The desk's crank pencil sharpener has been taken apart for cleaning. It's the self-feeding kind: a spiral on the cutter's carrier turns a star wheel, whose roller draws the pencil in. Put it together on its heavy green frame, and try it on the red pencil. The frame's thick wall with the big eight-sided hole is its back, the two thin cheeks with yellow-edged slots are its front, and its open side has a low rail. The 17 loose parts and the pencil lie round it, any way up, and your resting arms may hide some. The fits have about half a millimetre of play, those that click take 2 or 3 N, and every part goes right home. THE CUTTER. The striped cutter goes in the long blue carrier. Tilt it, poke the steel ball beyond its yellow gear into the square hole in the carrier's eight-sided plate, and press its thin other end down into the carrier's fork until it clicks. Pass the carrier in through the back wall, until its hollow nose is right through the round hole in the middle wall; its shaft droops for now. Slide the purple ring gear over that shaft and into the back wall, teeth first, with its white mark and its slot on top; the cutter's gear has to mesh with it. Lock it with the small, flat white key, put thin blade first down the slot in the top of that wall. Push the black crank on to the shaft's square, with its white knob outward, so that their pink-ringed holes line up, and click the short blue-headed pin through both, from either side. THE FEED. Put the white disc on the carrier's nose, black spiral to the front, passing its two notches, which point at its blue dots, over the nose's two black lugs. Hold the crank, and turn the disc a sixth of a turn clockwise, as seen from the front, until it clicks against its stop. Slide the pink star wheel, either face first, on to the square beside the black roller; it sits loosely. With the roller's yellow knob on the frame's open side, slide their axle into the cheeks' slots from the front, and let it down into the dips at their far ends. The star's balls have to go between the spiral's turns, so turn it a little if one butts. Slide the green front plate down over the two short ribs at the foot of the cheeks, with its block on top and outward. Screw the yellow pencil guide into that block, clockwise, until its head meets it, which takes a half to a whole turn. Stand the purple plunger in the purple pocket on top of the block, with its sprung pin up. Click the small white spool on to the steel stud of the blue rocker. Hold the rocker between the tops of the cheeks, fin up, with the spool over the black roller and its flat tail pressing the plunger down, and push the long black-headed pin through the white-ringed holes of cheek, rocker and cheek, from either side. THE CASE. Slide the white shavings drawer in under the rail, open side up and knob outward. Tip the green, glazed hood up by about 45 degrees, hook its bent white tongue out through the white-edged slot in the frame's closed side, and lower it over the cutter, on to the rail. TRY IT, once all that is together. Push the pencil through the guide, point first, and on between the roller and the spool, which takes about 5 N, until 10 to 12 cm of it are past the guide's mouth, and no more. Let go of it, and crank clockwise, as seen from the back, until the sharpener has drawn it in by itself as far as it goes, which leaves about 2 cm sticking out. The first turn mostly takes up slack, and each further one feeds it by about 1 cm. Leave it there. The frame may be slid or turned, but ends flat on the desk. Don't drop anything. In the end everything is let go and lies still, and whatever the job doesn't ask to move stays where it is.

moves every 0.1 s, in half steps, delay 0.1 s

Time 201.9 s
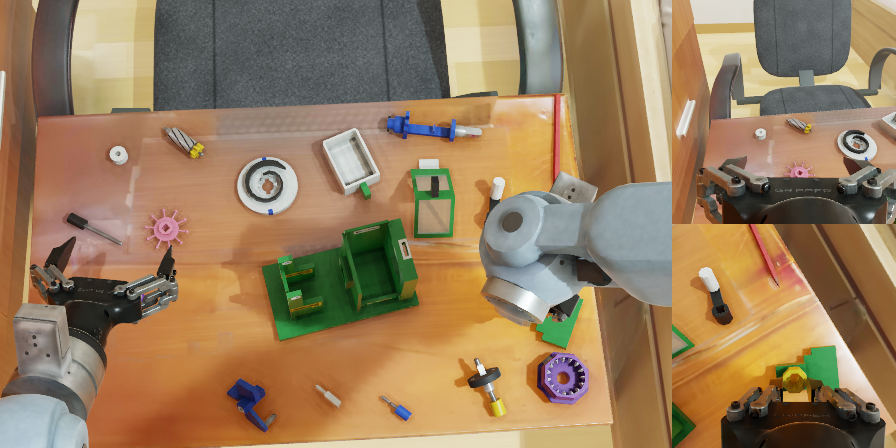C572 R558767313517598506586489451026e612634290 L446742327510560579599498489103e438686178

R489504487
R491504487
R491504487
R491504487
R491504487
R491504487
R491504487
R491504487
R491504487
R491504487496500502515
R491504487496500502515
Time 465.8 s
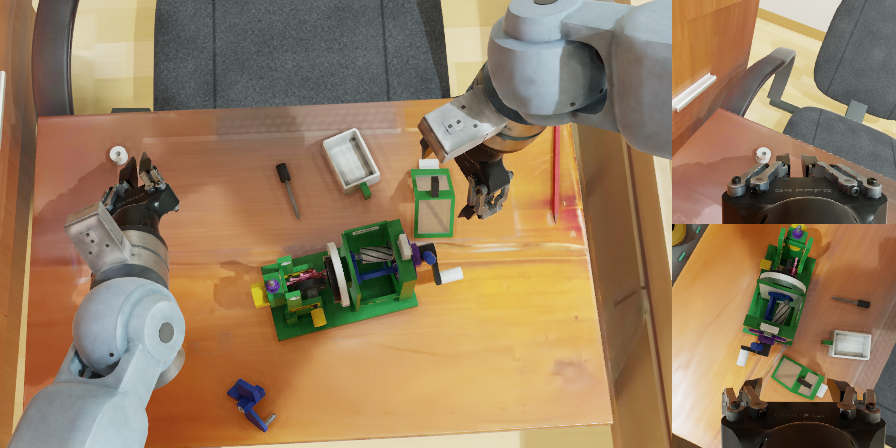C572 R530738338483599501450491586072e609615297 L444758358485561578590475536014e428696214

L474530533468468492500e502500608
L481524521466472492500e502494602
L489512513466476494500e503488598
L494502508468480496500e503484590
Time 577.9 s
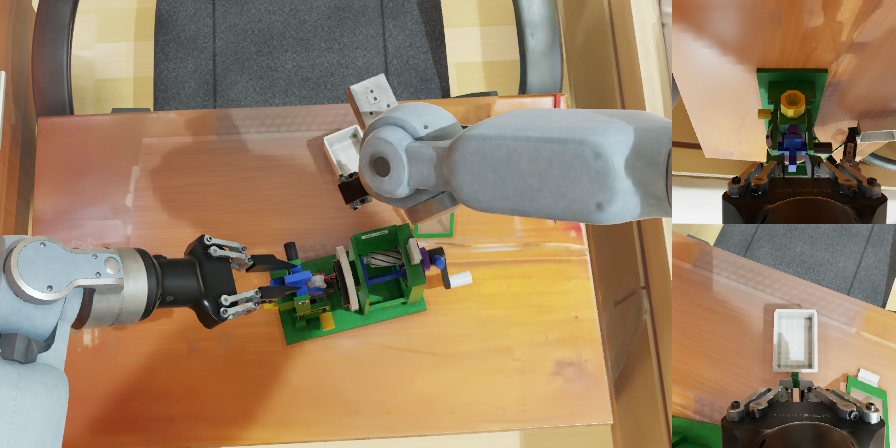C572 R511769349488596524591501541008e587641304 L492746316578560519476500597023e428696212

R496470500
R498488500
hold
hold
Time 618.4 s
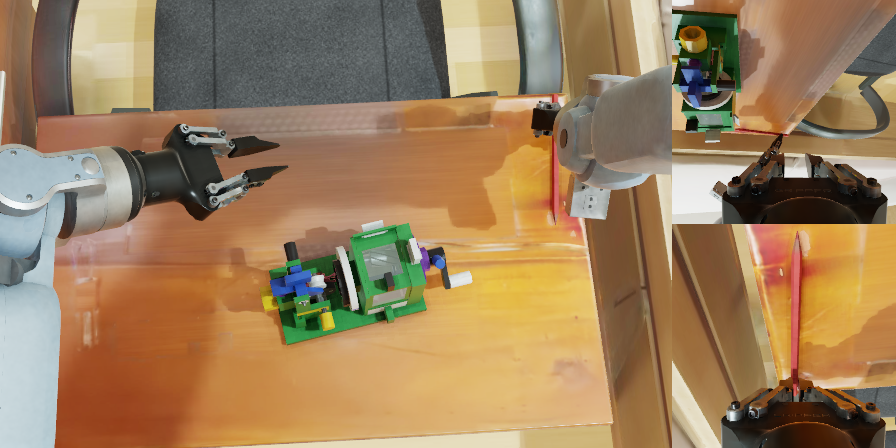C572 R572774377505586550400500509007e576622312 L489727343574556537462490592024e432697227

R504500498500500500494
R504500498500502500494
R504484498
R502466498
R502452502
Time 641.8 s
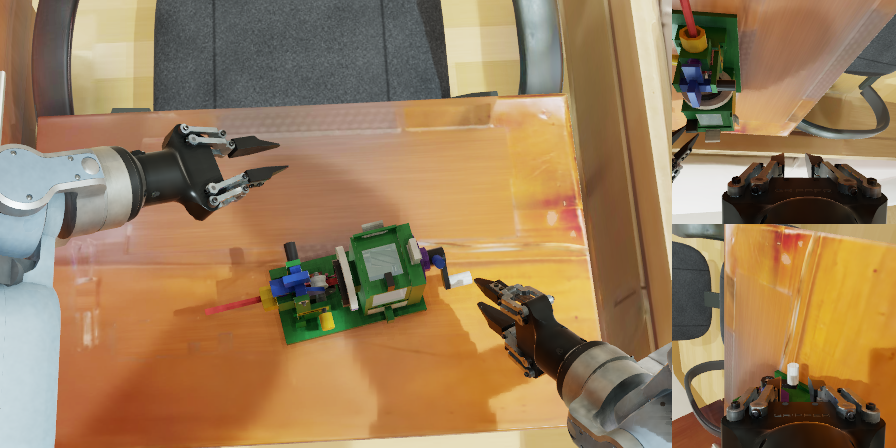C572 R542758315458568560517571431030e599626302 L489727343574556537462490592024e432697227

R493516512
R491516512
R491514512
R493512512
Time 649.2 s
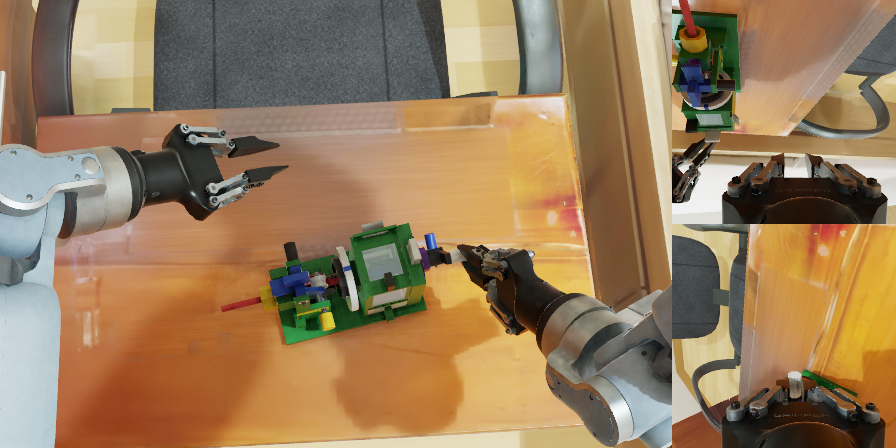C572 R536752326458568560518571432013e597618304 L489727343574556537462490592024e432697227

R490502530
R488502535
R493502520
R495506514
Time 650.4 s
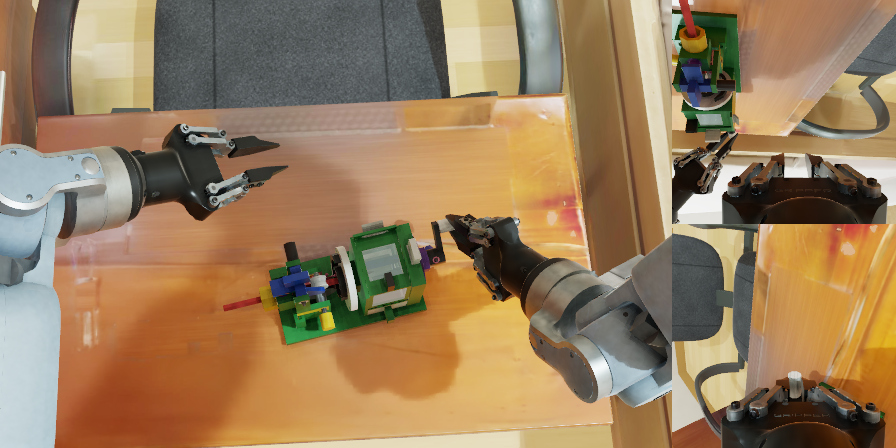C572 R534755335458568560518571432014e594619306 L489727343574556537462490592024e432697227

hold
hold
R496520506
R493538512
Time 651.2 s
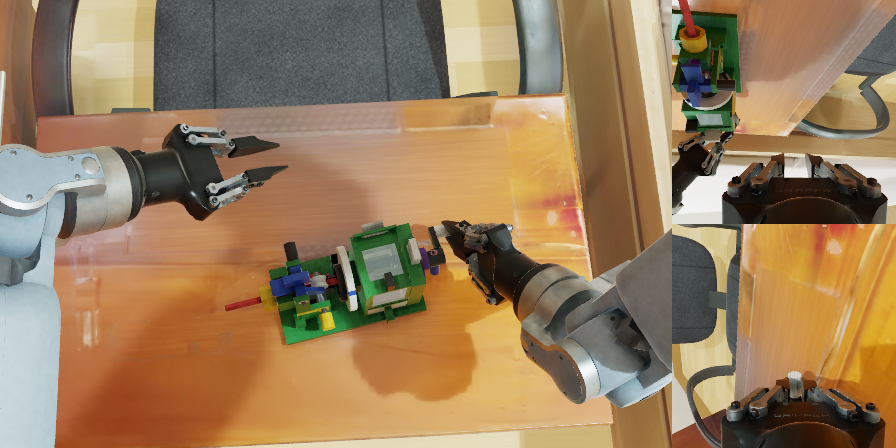C572 R534764335458568560518571432014e591627306 L489727343574556537462490592024e432697227

R506526458
R507516452
R509500450
R509490446
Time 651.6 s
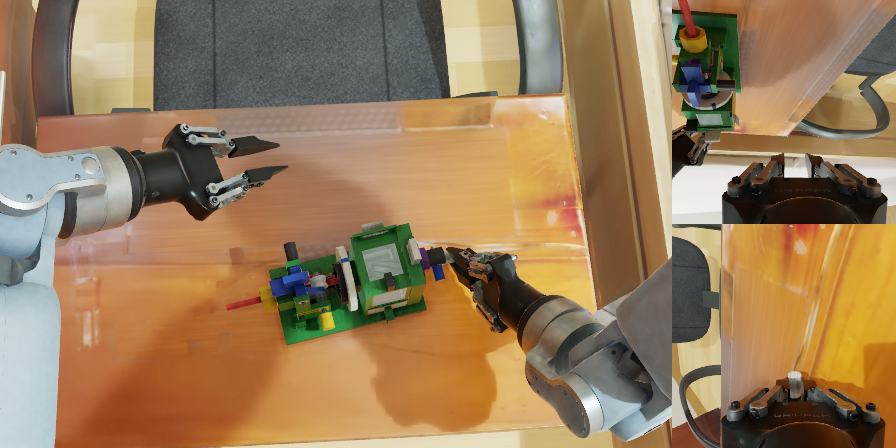C572 R536768328458568561518572432013e592632304 L489727343574556537462490592024e432697227

R507474454
R504464462
R501456476
R497452486
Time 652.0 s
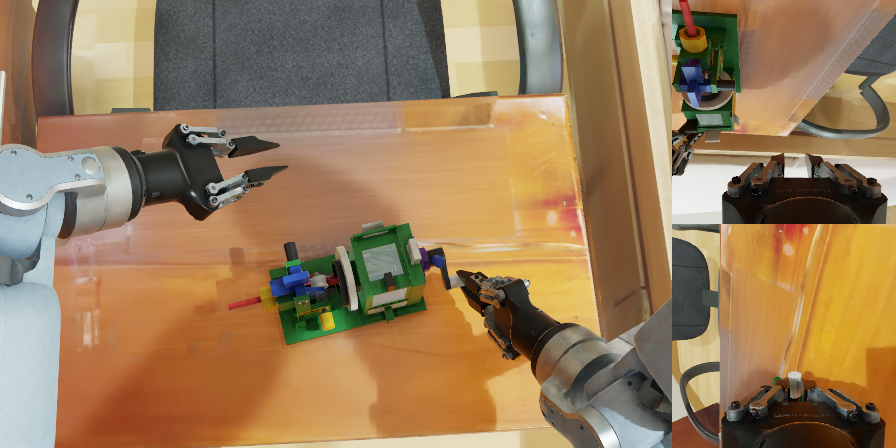C572 R538763320458568560518571432013e595630303 L489727343574556537462490592024e432697227

R494452502
R491452514
R488460527
R486466537
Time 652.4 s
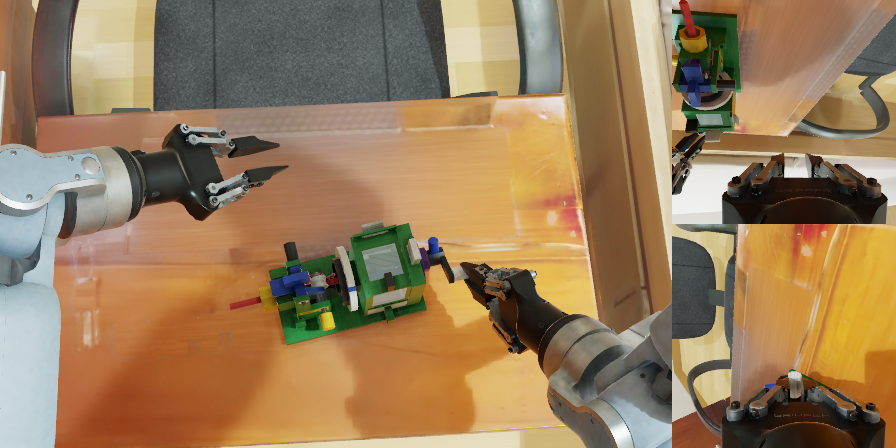C572 R537755322458568560518571432013e596622304 L489727343574556537462490592024e432697227

R483480545
R481490551
R483508549
R484522541
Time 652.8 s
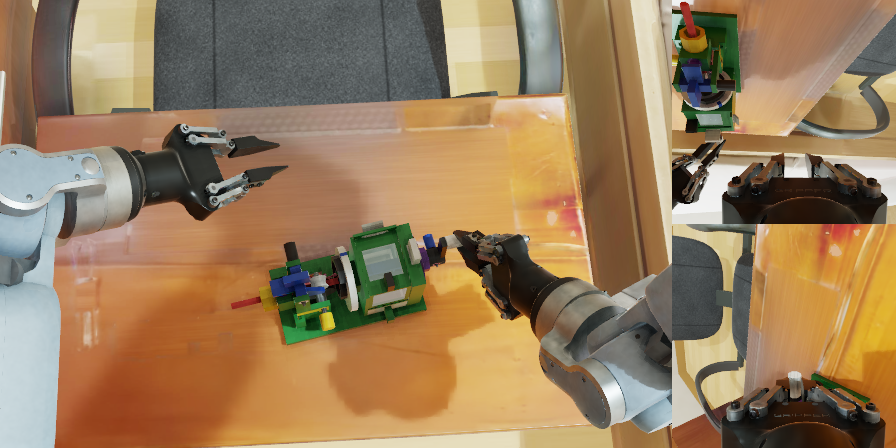C572 R535752330458568560518571432013e595617305 L489727343574556537462490592024e432697227

R488534529
R491542522
R494548508
R496550496
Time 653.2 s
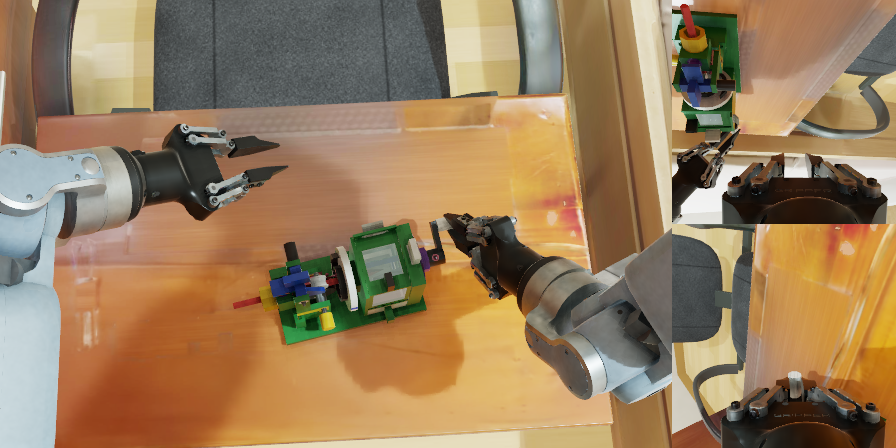C572 R534758336458568560518571432013e592622306 L489727343574556537462490592024e432697227

R501546482
R504540472
R506528462
R507520454
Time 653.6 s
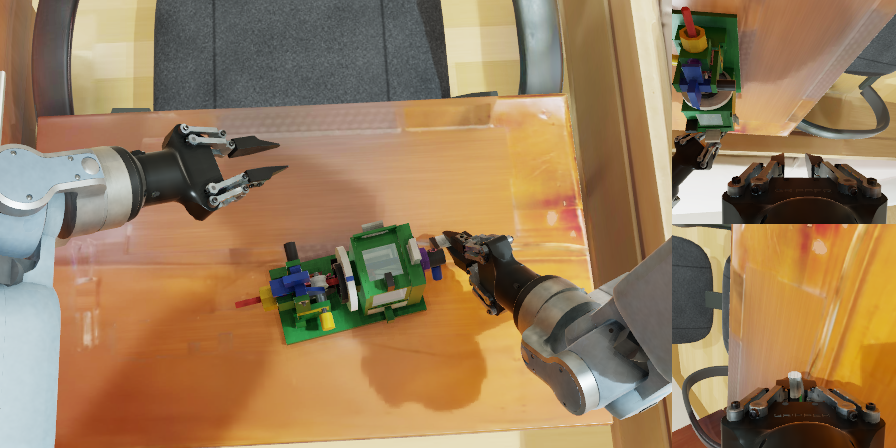C572 R534767333458568560518571432013e591630305 L489727343574556537462490592024e432697227

R509506450
R509496446
R507480452
R506470458e527484491
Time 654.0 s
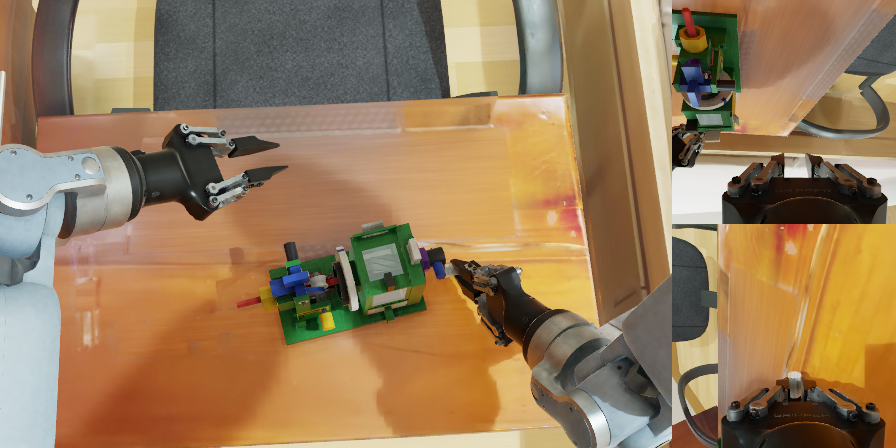C572 R537767324458568560518571432013e593632304 L489727343574556537462490592024e432697227

R502458470e526470493
R499452480
R496450496
R492452508
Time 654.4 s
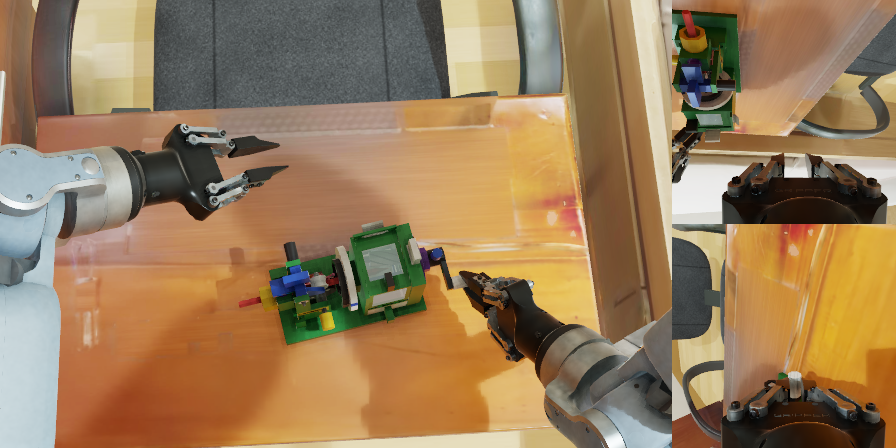C572 R538759320458568560518571432013e597627303 L489727343574556537462490592024e432697227

R489458523
R486464533
R484474543
R483484549
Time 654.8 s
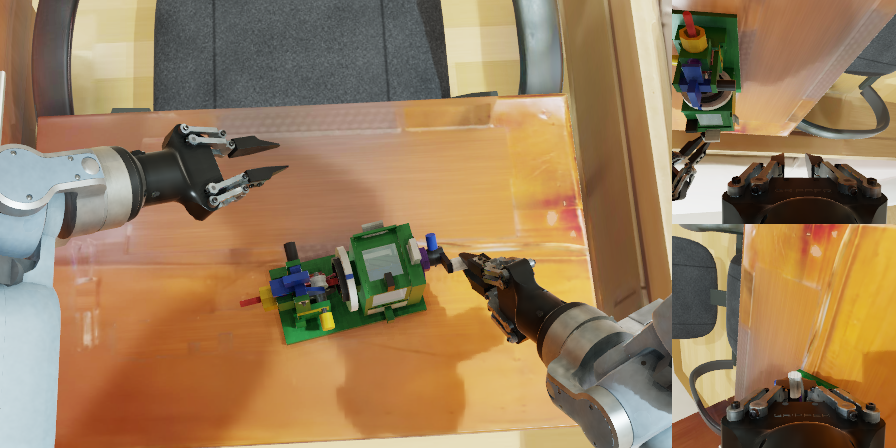C572 R537753324458569560518570431013e597619304 L489727343574556537462490592024e432697227

R481502551
R483516547
R486530533
R489538525
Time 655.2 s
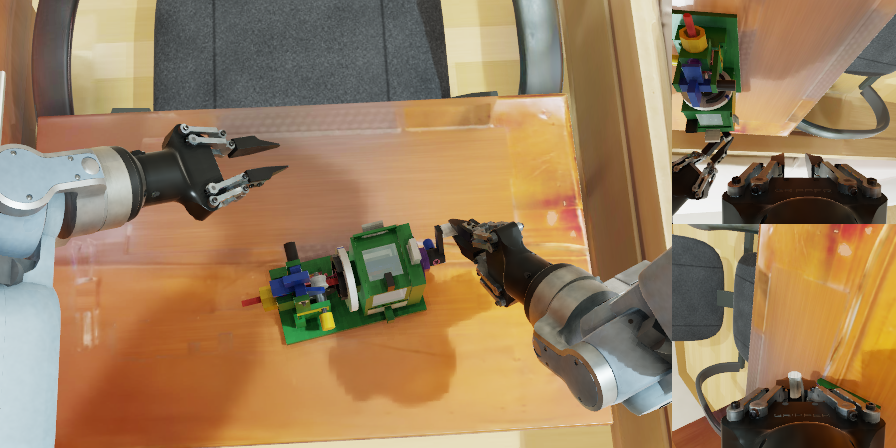C572 R534754334458568560518571432013e595618305 L489727343574556537462490592024e432697227

R493546512
R496550502
R499548486
R501544476
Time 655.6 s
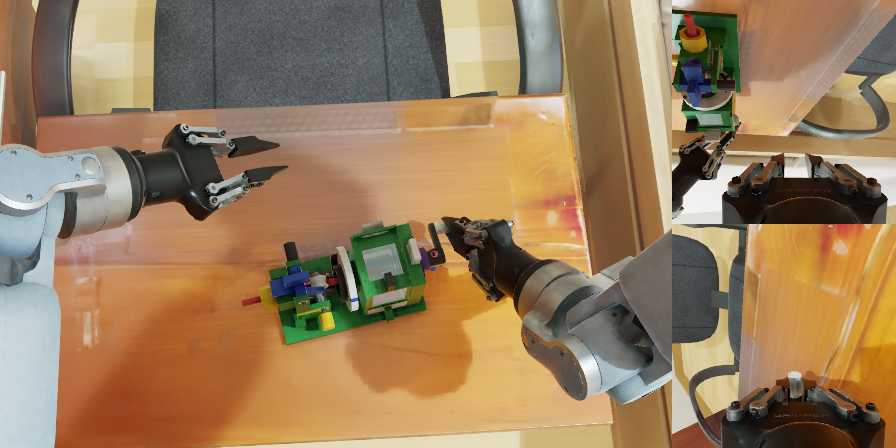C572 R534762336458568560518571432013e592626306 L489727343574556537462490592024e432697227

R504534464
R506526456
R504514470
R504504470
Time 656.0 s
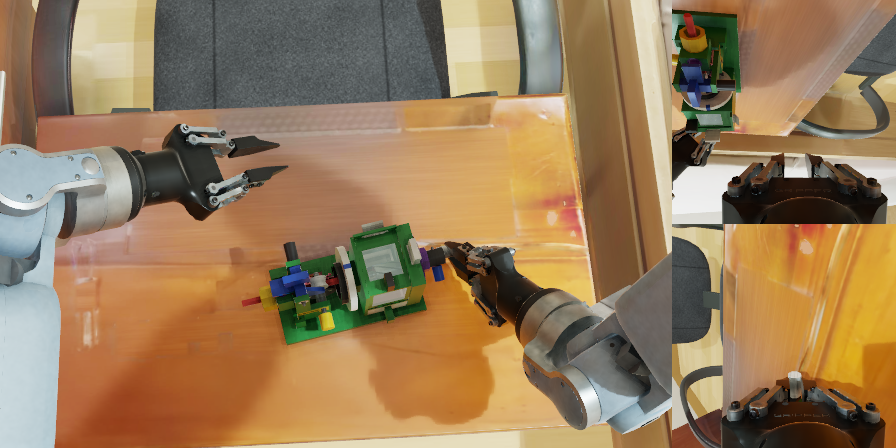C572 R535768330458568560518571432013e592632304 L489727343574556537462490592024e432697227

R504498466
R504496462
R501498478
R501486474
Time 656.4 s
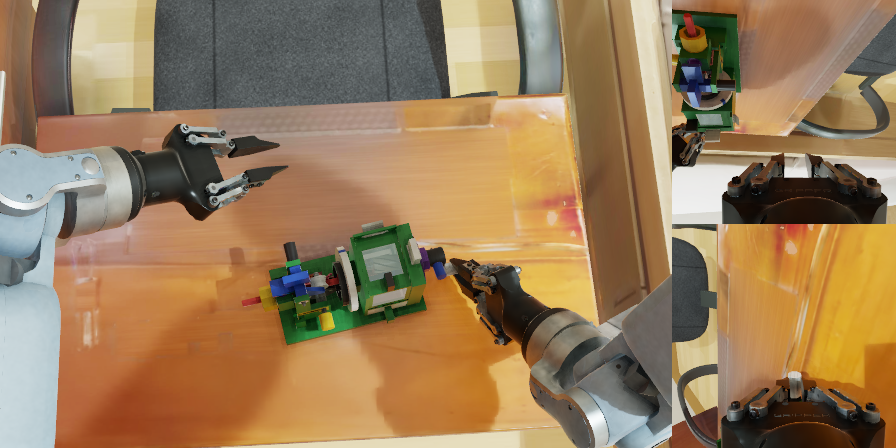C572 R536768325458568560518571432013e593633303 L489727343574556537462490592024e432697227

R504472466
R502478472
R497492490
R496498496
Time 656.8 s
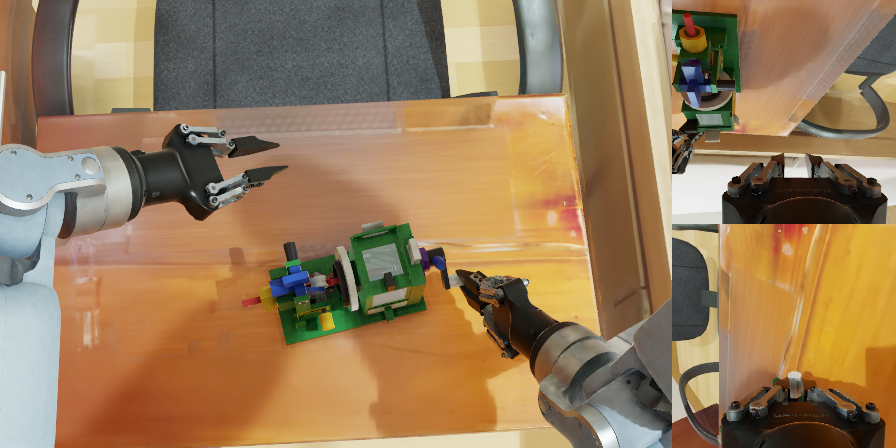C572 R537765321458568560518571432013e595631303 L489727343574556537462490592024e432697227

R496498496
R496498496
R496498496
R496498496
R496498496
R496500498
R496500498
R496500498
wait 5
R496500498498500500518 L500500500500498500514
R496500498498500500518 L500500500500498500514
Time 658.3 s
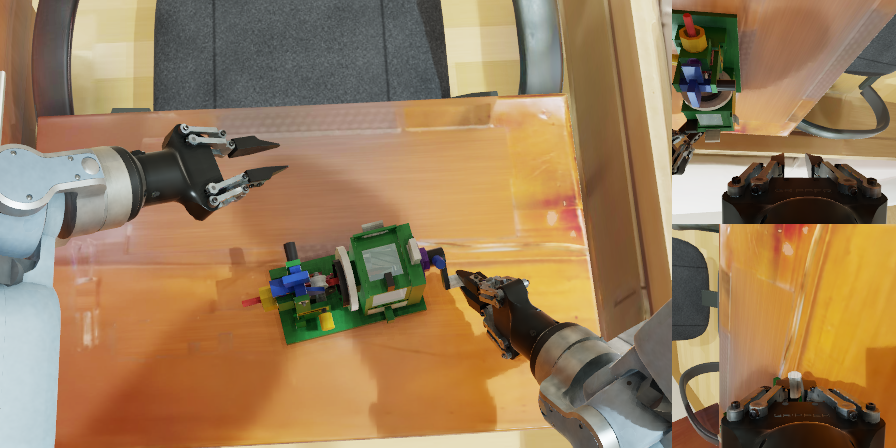C572 R537765321458568560518571432015e595631303 L489727343574556537462490592025e432697227

R500500502500502500513 L500500500500500500510
R510500509
R510502509
R508502506
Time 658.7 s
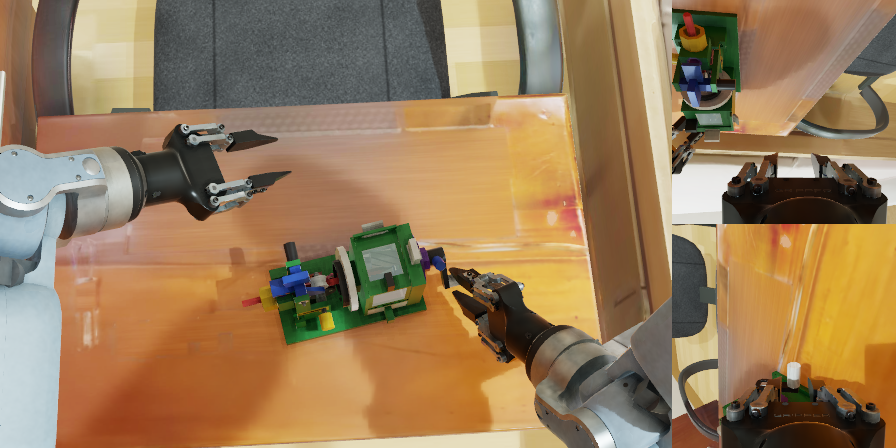C572 R536764320457568559517571431030e595631303 L489727343574556537462490592037e432697227

R506502502
R513486487
R522470473
R522454465
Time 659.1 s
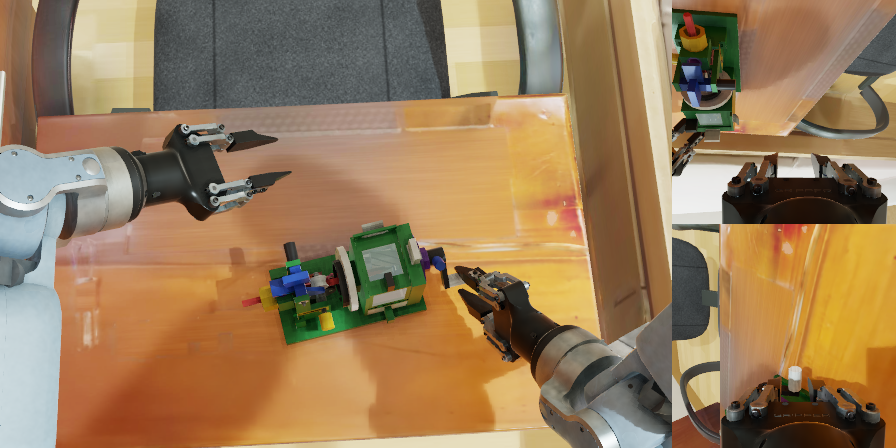C572 R537764320458568560517571432030e596631303 L489727343574556537462490592037e432697227

R518450469
R511456475
R509464478
R507470482
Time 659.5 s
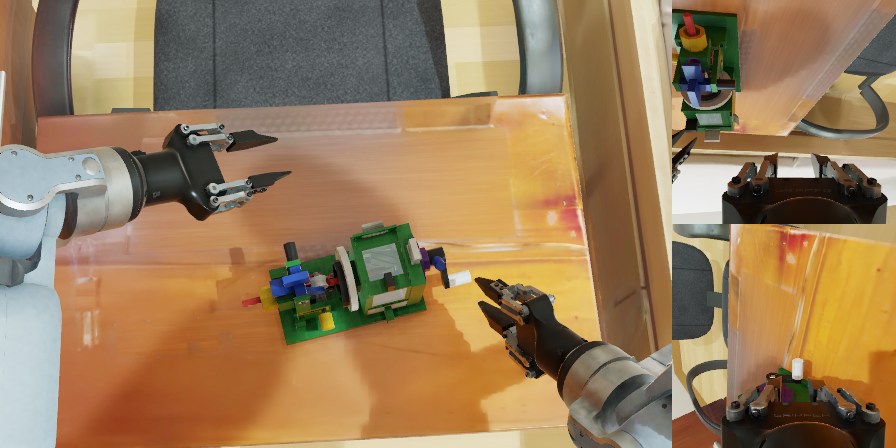C572 R542754314458568560517571432030e600623302 L489727343574556537462490592037e432697227

R507474486e494478506
R505478490e489482509
R501484490
R500486492
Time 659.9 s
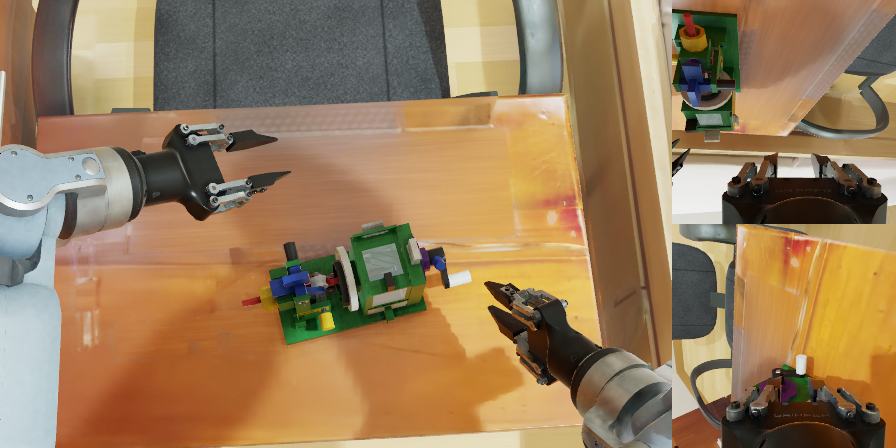C572 R543750312459568560517571432030e601619302 L489727343574556537462490592037e432697227

R500486492
R502484492
R502486492
R502492496
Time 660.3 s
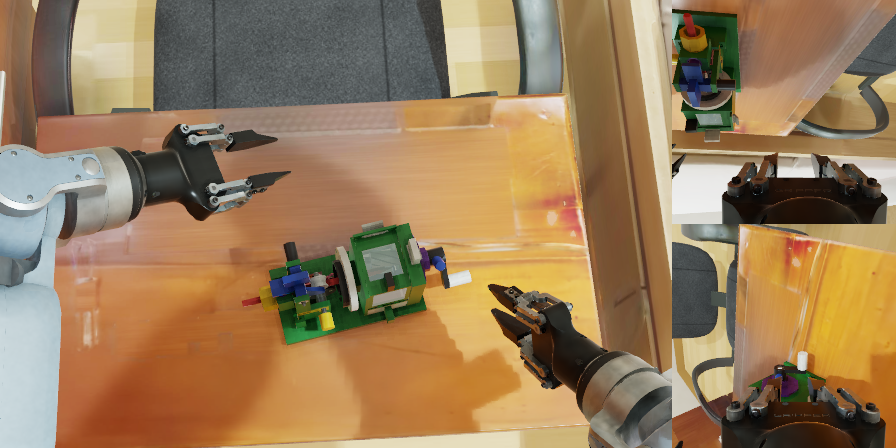C572 R544747310458568560517571431030e601617302 L489727343574556537462490592037e432697227

R500496498
hold
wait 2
L494512494502498502500e501500486
L477542477509496511500e499500452
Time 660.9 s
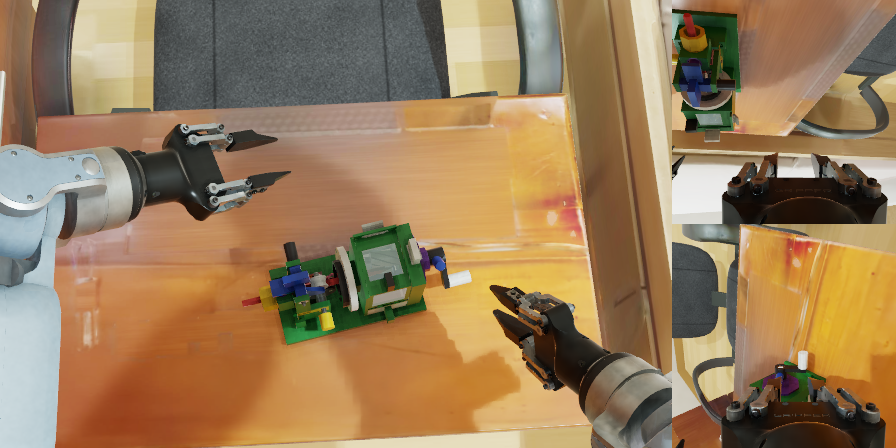C572 R544747310458568560517571431030e602617302 L489727343574556537462490592037e432697225

L457576452517494521500e495496410
L446594423521496527500e493488373
L448590397526500530500e492474353
L457572379529504528500e491458345
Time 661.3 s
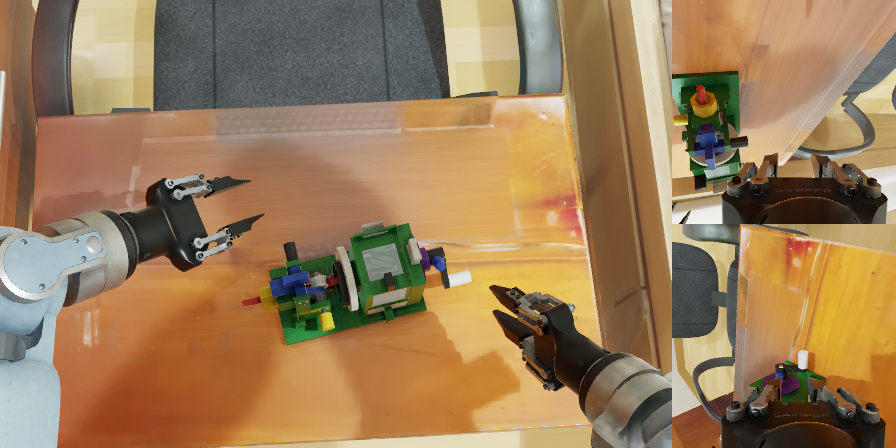C572 R544746310458568560517571431030e602617302 L480741334563561548463470588037e431695208

L473548370525508523500e490446351
L489524379523512517500e491442373
L501506402518512509500e493446403
L504500434510508505500e495464440
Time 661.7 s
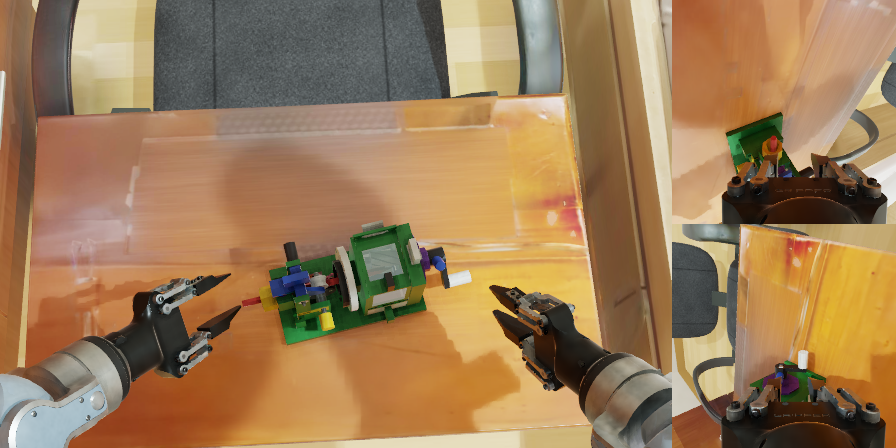C572 R544746310458568560517571432030e602617302 L475749311558560555474449582037e429687182

L502498472e497482474
L500498494
hold
hold
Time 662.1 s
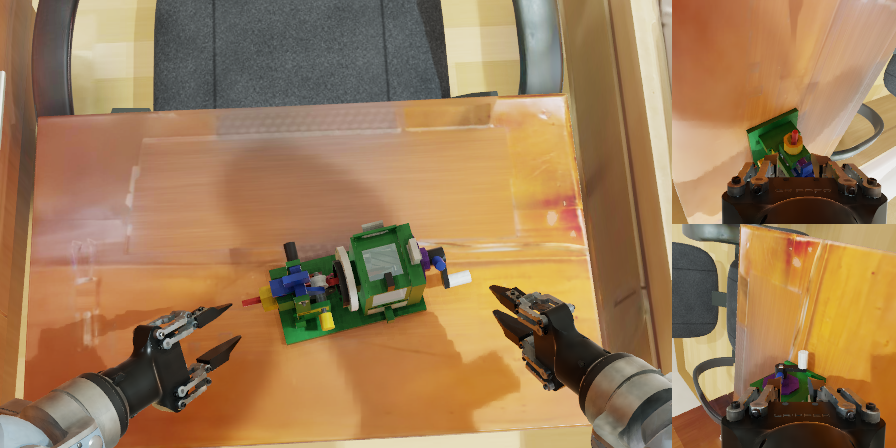C572 R544746310458568560517571432030e602617302 L475749305558559556477446581037e429683176

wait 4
L513514511504498500500
L523528521508498500500
L525522513e491506514
L519520513504500500500e479504515
L517520515506500502500
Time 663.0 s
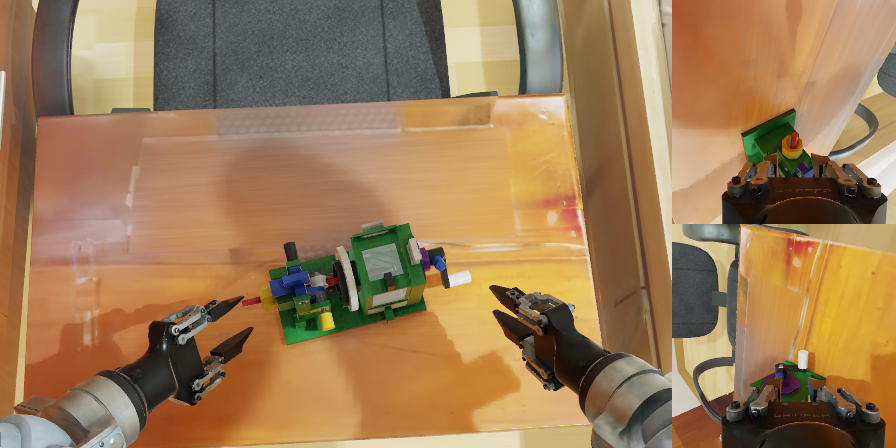C572 R544746310458568560517571432030e602617302 L478753309557557559477443578037e429684178

L519520511
L517514511
L513512513e483506519
L511510513e477504519
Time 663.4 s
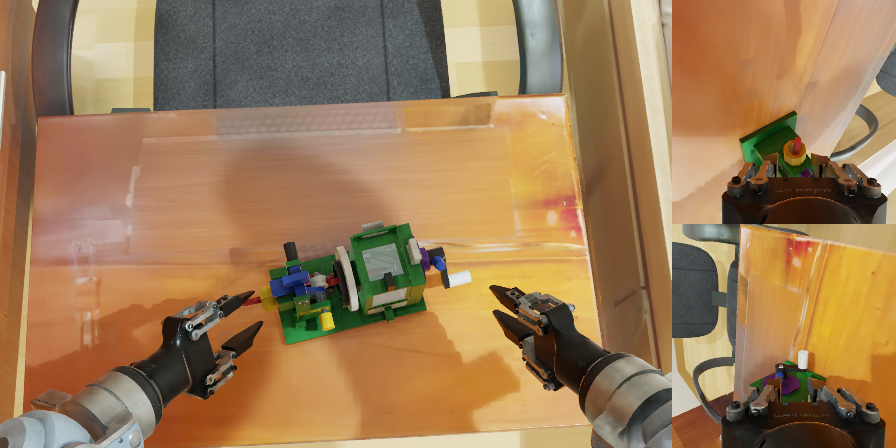C572 R544746310458568560517571432030e602617302 L481756311557556560477441577037e428685180

L510510509
L512508509
L509510511
L508508508
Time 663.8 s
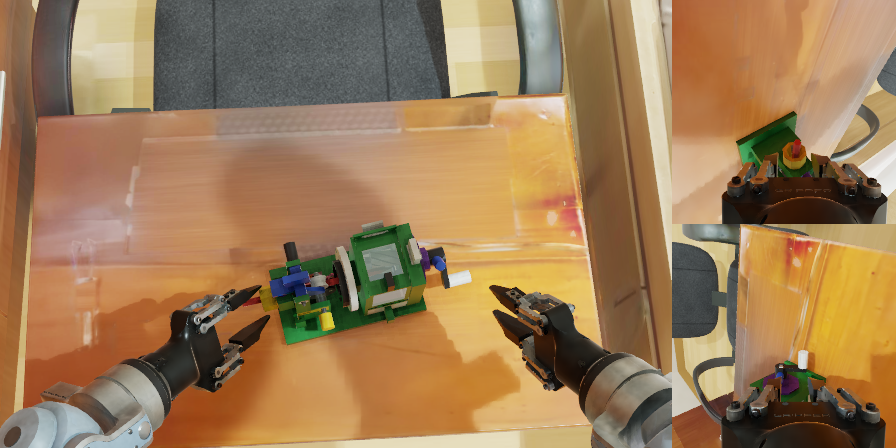C572 R544746310458568560517571432030e602617302 L483758313557556560477441577037e426686183

L508504504e485500509
L506502504e481498509
L504504500
hold
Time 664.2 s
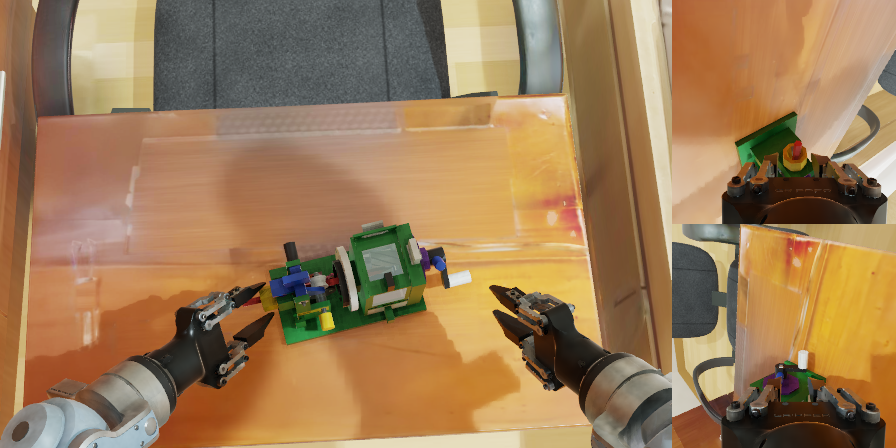C572 R544746310458568560517571432030e602617302 L484758314557556560477441577037e424686185

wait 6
L500498502500502502500
L500498502498502506500
L500498500498502504479
L502496500500500500479
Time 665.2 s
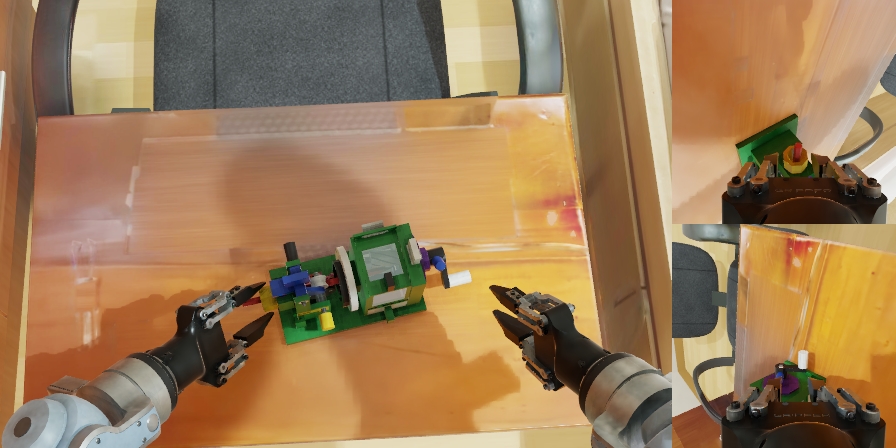C572 R544746310458568560517571432030e602617302 L484759314556558559478441578034e424687185

L500498498500500500484
L500500498500500500491
L500500500500500500491
L500500500500500500491
L500500500508500502490
L500500500516500505490
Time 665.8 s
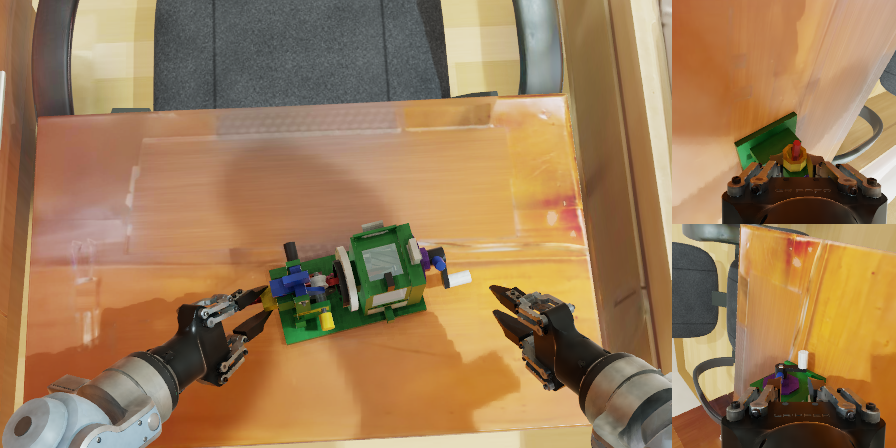C572 R544746310458568560517571432030e602617302 L484758314556557560479440577026e424686185

L502500498520500505490
L502500498522500505490
L502500498520498503490
L502500500520498503490e492492492
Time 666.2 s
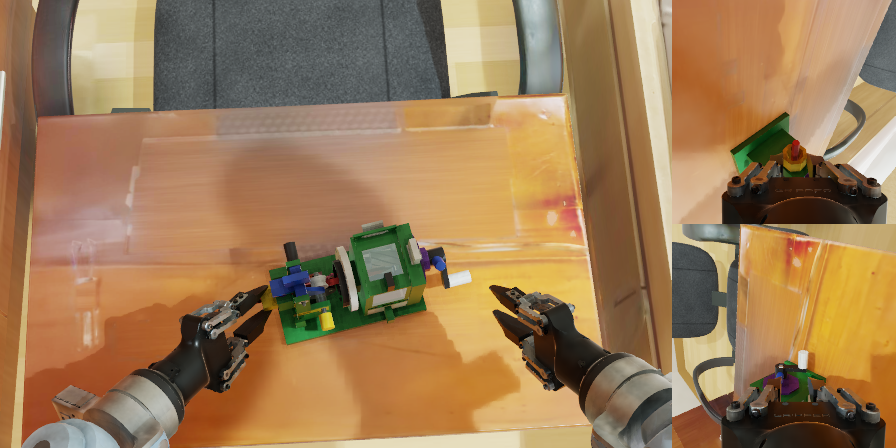C572 R544746310458568560517571432030e602617302 L484758314554551568482429568026e424685182

L502500500520498505490e490494495
L502500498520500505490
L502500498520500503490
L502500498520500503490
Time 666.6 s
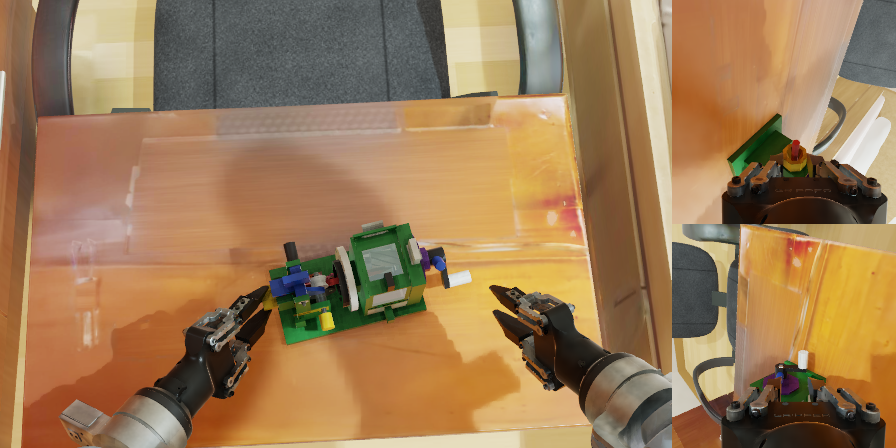C572 R544746310458568560517571432030e602617302 L484758314551542575484419556026e424684181

L502502500510500503490
hold
hold
hold
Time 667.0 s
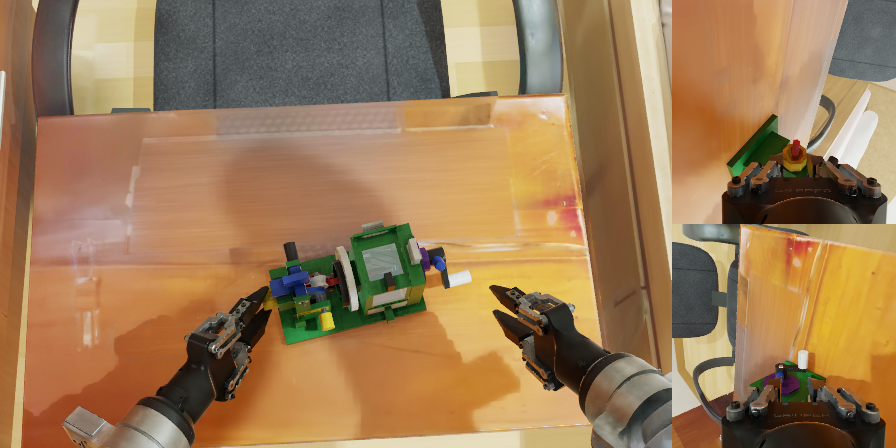C572 R544746310458568560517571432030e602617302 L484758314551538577485415551026e424684181

hold
L502500500500500500514
L502500500500500500513
L500500500500500498510
hold
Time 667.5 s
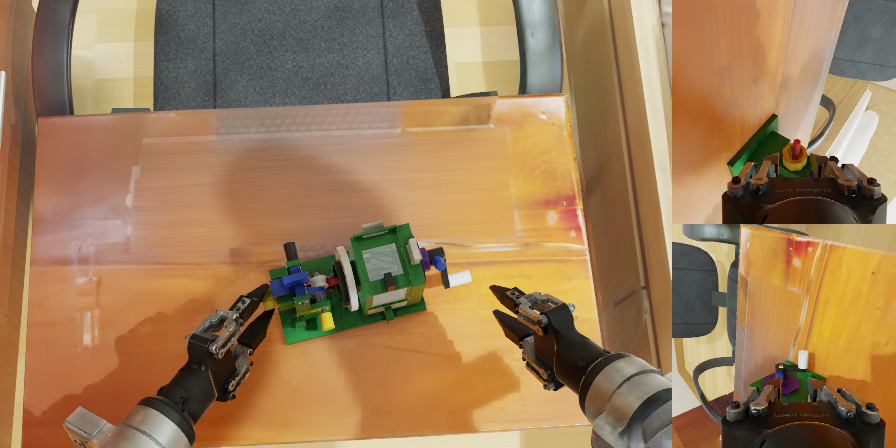C572 R544746310458568560517571432030e602617302 L484758314551538577485415551036e424684180

hold
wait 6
L485484475e508484468
L456456429e523450417
L445452413e527438403
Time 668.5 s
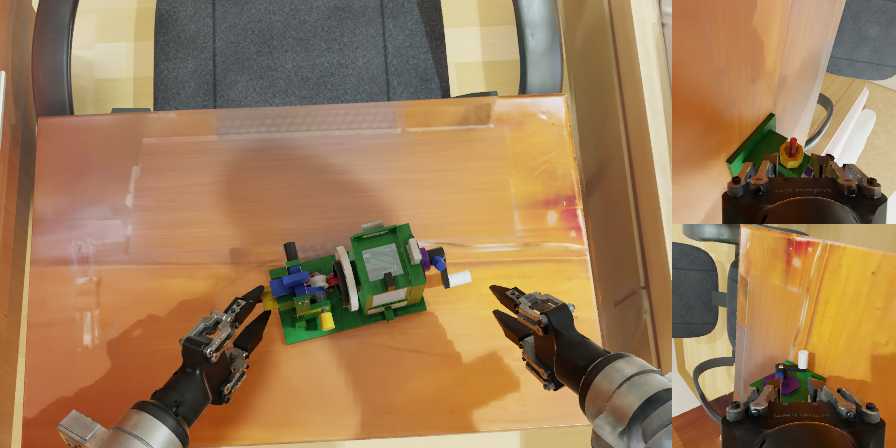C572 R544746310458568560517571432030e602617302 L482755311552537577485415551037e425682178

L465474448e517460443
L489490487
hold
hold
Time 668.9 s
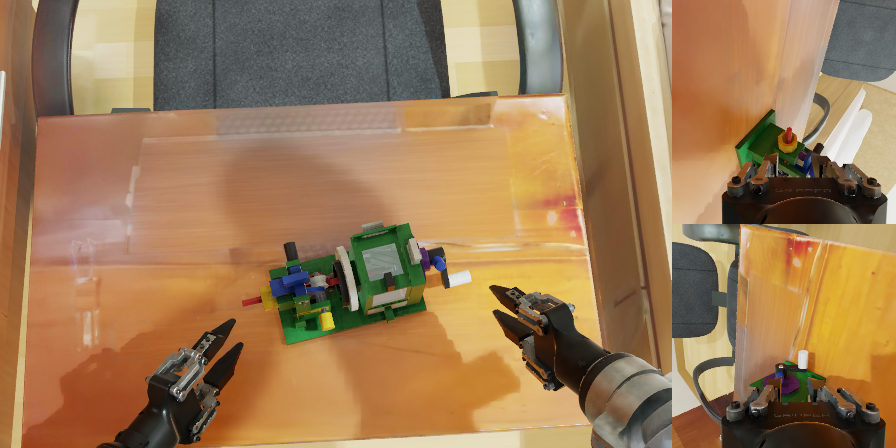C572 R544746310458568560517571432030e602617302 L476751302551537578484415551037e428676167

L502502498
L502502498
L502500498
hold
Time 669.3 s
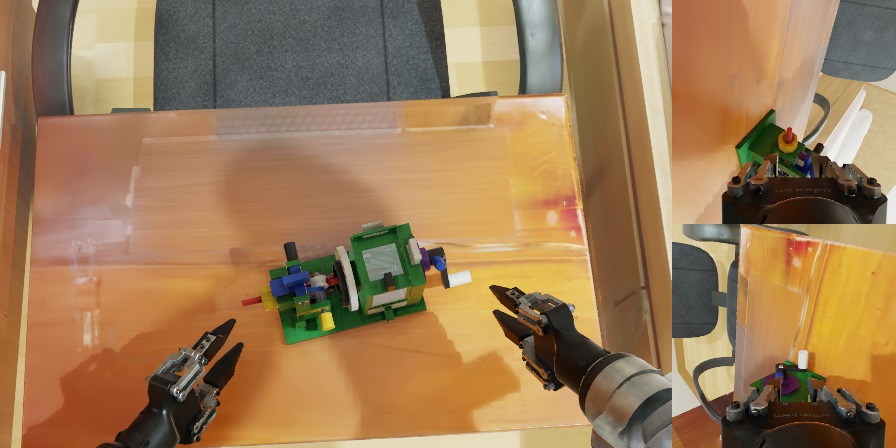C572 R544746310458568560517571432030e602617302 L476751302551537577485415551037e428676167

hold
hold
hold
hold
